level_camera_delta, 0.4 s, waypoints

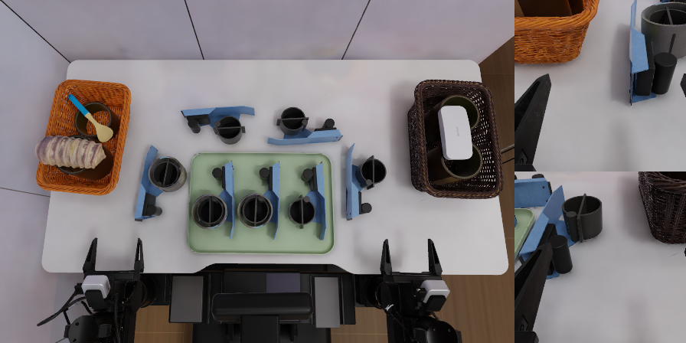R 335 739 -18, 1 7 100, 100 3 -1, 94. L -329 751 -16, -1 15 99, 100 7 0, 94. Camera 847, -1 98 20, 100 1 0

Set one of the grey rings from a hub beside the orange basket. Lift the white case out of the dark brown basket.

R500489517488500500500 L500483521488499498500
